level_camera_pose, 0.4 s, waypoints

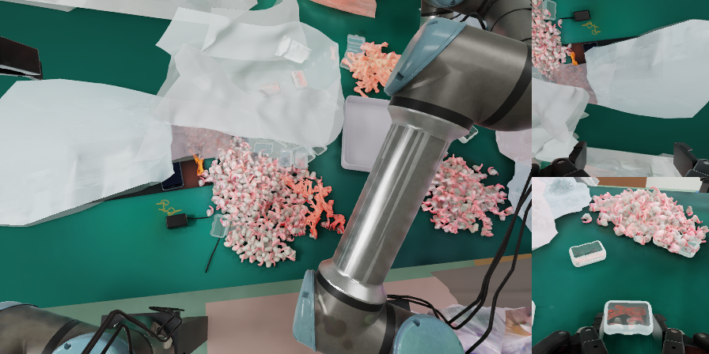R 488 752 532, 15 71 -69, -98 -1 -22, 54. L -316 339 267, -4 88 48, -100 -1 -6, 88. Camera 771, 3 93 36, 100 -4 0
R622688383515571431402499478054 L421585317496588548400499494088

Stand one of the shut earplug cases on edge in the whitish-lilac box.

R620679383514577438405494471013
